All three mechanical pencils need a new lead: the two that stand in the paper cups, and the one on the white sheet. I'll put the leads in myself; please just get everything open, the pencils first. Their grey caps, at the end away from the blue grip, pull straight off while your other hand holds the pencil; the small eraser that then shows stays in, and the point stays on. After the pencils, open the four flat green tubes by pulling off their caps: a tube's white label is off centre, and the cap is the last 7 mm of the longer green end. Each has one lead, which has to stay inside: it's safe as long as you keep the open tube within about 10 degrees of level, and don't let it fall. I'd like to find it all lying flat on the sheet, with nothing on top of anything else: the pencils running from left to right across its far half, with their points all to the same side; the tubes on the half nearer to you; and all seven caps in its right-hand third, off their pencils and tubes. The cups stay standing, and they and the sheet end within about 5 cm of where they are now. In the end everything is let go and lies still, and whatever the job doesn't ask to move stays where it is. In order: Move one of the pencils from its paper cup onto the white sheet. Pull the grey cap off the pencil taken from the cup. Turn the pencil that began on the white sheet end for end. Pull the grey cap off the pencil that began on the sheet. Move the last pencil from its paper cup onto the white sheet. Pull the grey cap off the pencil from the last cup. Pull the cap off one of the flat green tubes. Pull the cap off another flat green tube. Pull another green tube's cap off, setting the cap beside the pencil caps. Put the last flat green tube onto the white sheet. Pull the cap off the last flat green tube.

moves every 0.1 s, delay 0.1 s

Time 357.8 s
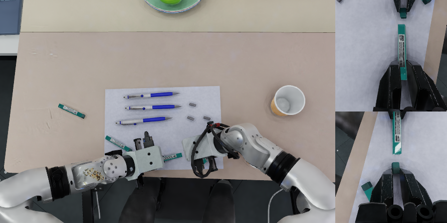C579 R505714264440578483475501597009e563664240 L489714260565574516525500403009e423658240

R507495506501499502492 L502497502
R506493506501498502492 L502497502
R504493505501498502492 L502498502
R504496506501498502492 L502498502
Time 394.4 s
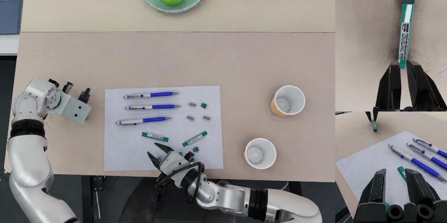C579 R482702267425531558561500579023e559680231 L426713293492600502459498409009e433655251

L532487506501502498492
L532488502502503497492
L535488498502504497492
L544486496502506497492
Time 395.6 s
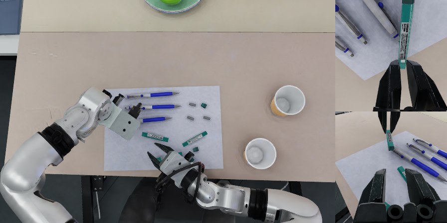C579 R482702267425531558561500579023e559680231 L458708283495600499446496416009e432649251

L522492491502503498492
L520492494502503497492
L517493496503503498492
L512493499503502498492
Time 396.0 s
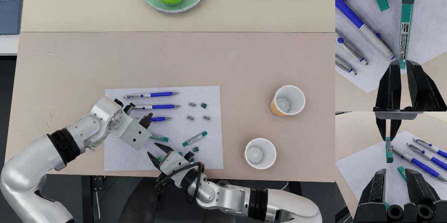C579 R482702267425531558561500579023e559680231 L462708279496600498444496418009e432649251

L510495501503502498492
L509496501503502497492
L511498500502503497492
L511499499502503497492
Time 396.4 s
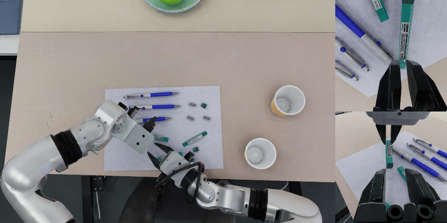C579 R482702267425531558561500579023e559680231 L465708277497600499442497419009e433649251

L510499499502503498492
L508498500502503498492e502495502
L506496502502502498492
L505495503
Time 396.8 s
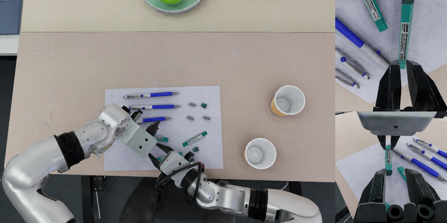C579 R482702267425531558561500579023e559680231 L466709276497600499440497420009e433649252

L505495503
L505494504503501498492
L505494504503501498492
L504495504
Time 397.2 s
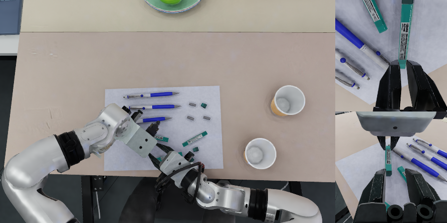C579 R482702267425531558561500579023e559680231 L466709276498600498440497420009e433649252

L503496504
L501497502
L501498501
hold
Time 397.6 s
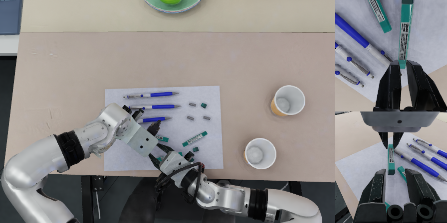C579 R482702267425531558561500579023e559680231 L467708277499600500439499421009e433648252

hold
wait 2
R497505501499500500500
R494509501
R493512502
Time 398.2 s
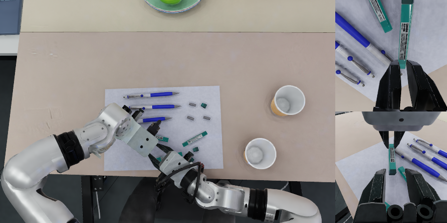C579 R482702267425532558561500579023e558681231 L467708277499600500439500420009e433648252

R493511503499500500500
R495508503
R497505502
R499502501
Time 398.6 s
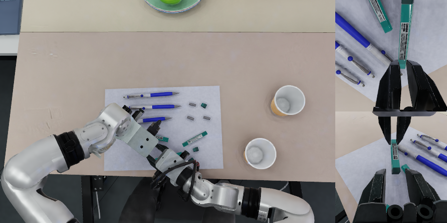C579 R480706268425533558562502579023e556683232 L467708277499600500439500421009e433648252

hold
hold
hold
hold
R499500500501499500477
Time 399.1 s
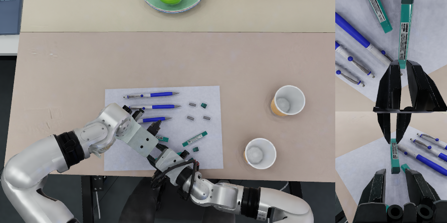C579 R480706268425533558562501579023e556683232 L467708277499600500439500421009e433648252

R499500500500499500477
R499500500500500500488
R500500500500500500492
R500500500500500500492
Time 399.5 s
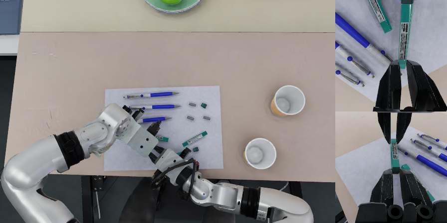C579 R479706268425532558561501579009e556683232 L467708277499600500439500420009e433648252

R500500500500500500492
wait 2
R502500498
R505499497
R507499494
R509499493
R508499493
R507498494
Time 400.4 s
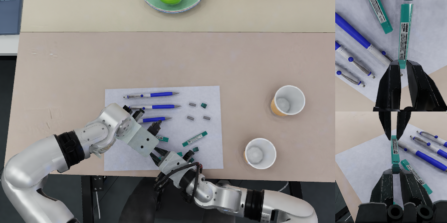C579 R482706266425533557561501579009e558681230 L468708277499600500439500420009e433648252

R513496494498503499492 L498502498501501501492
R519495494496506496492 L497503496502502502492
R530497494495508494492 L498508494502503502492
R537499495495509494492 L497512493502503503492
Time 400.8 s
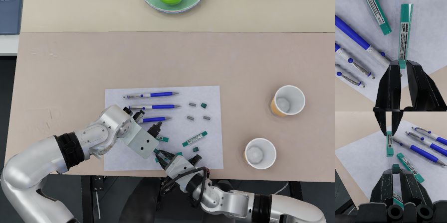C579 R488705264429537560565501576009e563678227 L468708276499600502438501422009e433648252

R542500496495509494492 L498515492502504503492
R526497498497506498492 L499511493501503502492
R523500499497506499492e511487486 L499508495501503502492
R523504499497506499492 L499507497
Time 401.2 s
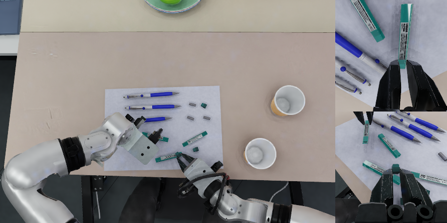C579 R499706262436544563570500571009e568672223 L467711274497600504436501424009e433649252

R527507500497506497492 L499507497
R521504501498504498492 L499507497500502501492
R518505501498504498492 L499506497
R516505500498504498492 L499505497
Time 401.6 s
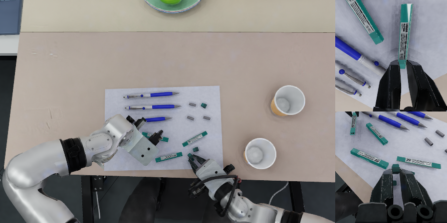C579 R507708262441548565574501567009e571668219 L467713274496600506435502424009e433650252

R512506500498504497492 L499504497
R509507500498504497492 L499503497
R508509500498504497492 L499503497
R508510500497504497492 L499503497
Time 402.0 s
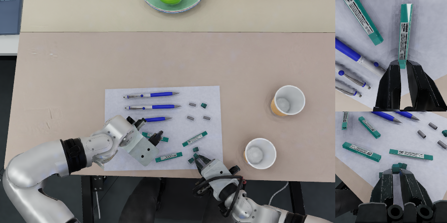C579 R510709262444550566577500564009e572667218 L467713274496600506434502425009e433650252

R509511500497504496492 L499503498
R508509499497504497492
R506507499498503498492
R504505498
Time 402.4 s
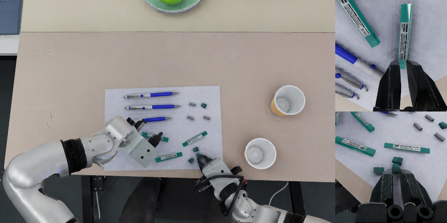C579 R511712262448553567579500562009e572667218 L467714273496600505434501425009e433650252

R503504499
R503503498
R503503499
R502502499
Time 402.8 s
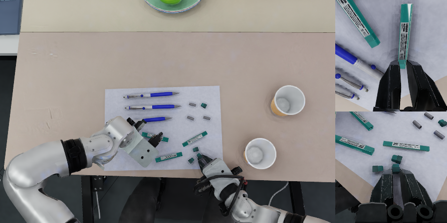C579 R512712262448553567579500561009e572667218 L467714273496600505434501425009e433650252

R502502499
hold
hold
hold
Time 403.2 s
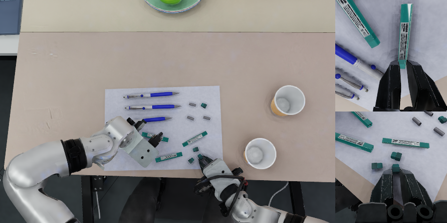C579 R512713261449554567580500561009e572667218 L467714273496600505434501425009e433650252

hold
R500500500500500500514 L500500500500500501514
R500500500500500500511 L500500500500500501511
R500500500500500500508 L500500501500500501508
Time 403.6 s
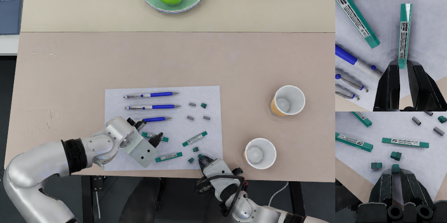C579 R512713261449554567580500561018e572667218 L467714273495600505434501425019e433650252

L500499501
hold
hold
R499496500 L500490501
R499493500 L500481501
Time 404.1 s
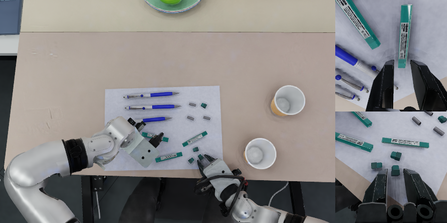C579 R512713262449554567580500561019e572667218 L467713274495600506433501425019e432649251

R498485499500500500511 L491474500500496496521
R498480499500500500511 L483471499499492492521
R491470503500497500507 L480474498498490489512
R485464506500495500500 L485478498498492489500
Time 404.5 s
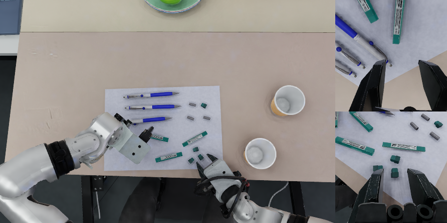C579 R512707261450555566579499561029e572663220 L461704275499600506441504419039e428645246

R481461507499494499500 L486481499498492489500
R486475503498496499500 L491487500499494492500
R498475504497494498500 L490487501499493492500
R509472507498492498500 L487485501499492491500
